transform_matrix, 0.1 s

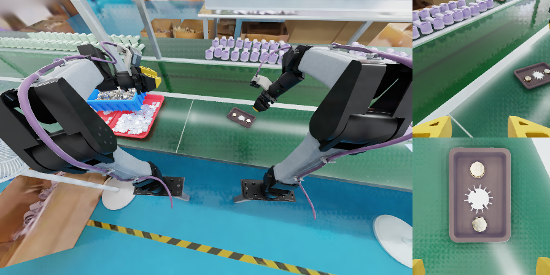R 364 -211 156, 23 34 -91, 84 -54 2, 70. L 361 229 288, 56 -79 -25, -82 -57 -1, 33. Camera -77 4 573, 50 5 -86, 4 -100 -3
right matrix: 0.481 0.845 0.234 0.364 0.772 -0.535 0.342 -0.211 0.414 0.016 -0.910 0.156; gripper: 0.070
left matrix: 0.133 -0.820 0.557 0.361 -0.214 -0.573 -0.791 0.229 0.968 -0.014 -0.252 0.288; gripper: 0.033

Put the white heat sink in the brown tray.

done
